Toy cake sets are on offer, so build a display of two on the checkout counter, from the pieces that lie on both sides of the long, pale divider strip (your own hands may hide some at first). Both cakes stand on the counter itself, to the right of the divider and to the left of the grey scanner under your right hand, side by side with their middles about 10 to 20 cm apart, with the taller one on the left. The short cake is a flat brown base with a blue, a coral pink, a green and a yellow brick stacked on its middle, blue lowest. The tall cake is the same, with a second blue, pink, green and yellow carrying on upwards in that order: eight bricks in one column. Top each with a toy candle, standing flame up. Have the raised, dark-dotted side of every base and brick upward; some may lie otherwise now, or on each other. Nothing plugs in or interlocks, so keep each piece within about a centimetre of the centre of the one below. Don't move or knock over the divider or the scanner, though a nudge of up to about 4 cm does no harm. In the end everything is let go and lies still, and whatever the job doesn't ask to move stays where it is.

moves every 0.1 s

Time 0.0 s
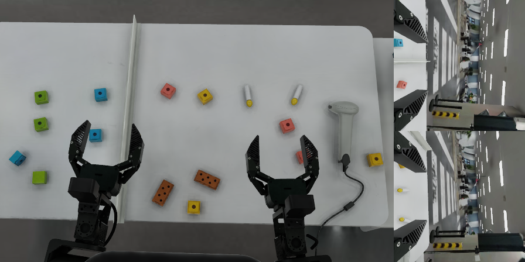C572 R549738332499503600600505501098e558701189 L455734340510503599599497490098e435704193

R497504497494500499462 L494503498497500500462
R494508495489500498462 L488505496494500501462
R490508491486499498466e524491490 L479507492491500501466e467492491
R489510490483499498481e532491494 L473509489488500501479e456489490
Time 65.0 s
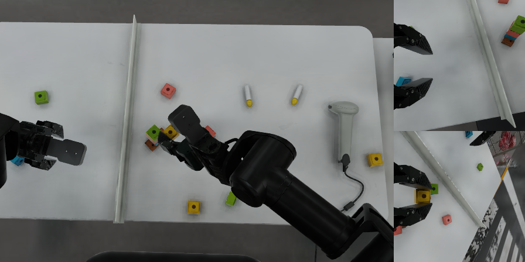C572 R484763337452571552573500568031e577697251 L411771329501598518470518406055e375652259

R495497493500499500490 L464504493497513508500e495500490
R494497494 L466505492496513507500
R495497495 L468504494497513507500
R497499496 L478503496498507505500
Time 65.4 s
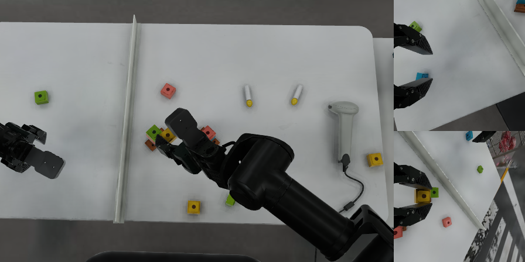C572 R483762335451571551573500569031e577697251 L398772326494599515452510413055e373651257

R497498497 L482503496498506504500
R497498498 L483502497498508504500
R497498498500499500490 L482502496498506503500
R497498498 L485502497498505503500
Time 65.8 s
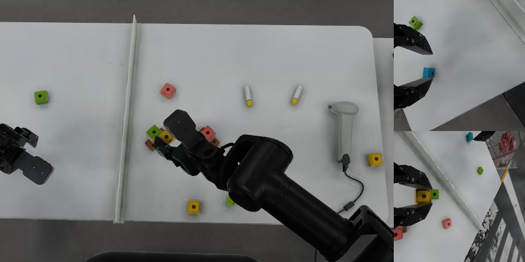C572 R482762334451571551572500569031e577698250 L391773325490599513443505418055e373651256

R498498499 L490501498499504502500
R498498500 L493501499499503501500
R498498499 L493501499499503501500
R498498499 L492501499499503502500
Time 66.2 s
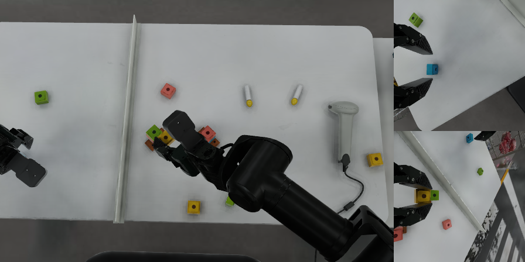C572 R482762334451571551572500569031e577698250 L388773325488599512440502420055e373650256

R498498499 L493501499499503502500
R498499499 L493502499499503502500
R498499499 L495502499499503501500
R499499499
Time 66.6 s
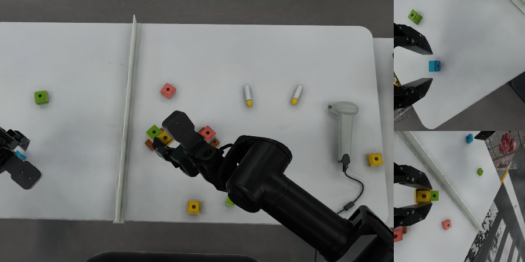C572 R481762333451571551572500569031e577698250 L385774324487599511437500422055e373650256

hold
hold
hold
hold
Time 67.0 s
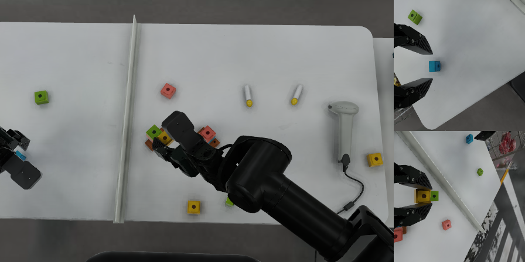C572 R481761333451571551572500569031e576698251 L385774324487599511437500423055e373650257

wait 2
R495501504 L500504500
R491503508 L500509500
R488504513 L499517499499498500500
R487505515 L498522499499497500500
